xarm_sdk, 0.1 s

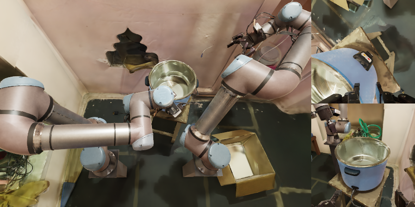R 557 -441 349, -20 78 -59, 97 25 0, 87. L 274 -55 251, 38 -10 -92, -59 74 -33, 29. Camera -141 18 1049, 46 -2 -89, -2 -100 1
right.set_servo_cartesian([556.9, -440.6, 349.0, -179.8, -54.1, 104.3])
right.set_gripper_position(846)
left.set_servo_cartesian([274.1, -54.7, 251.5, -160.5, 12.5, -136.8])
left.set_gripper_position(283)

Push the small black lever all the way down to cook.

right.set_servo_cartesian([556.9, -440.6, 348.8, -179.9, -54.1, 104.4])
right.set_gripper_position(850)
left.set_servo_cartesian([246.3, -65.9, 202.8, -161.7, 27.4, -157.4])
left.set_gripper_position(94)
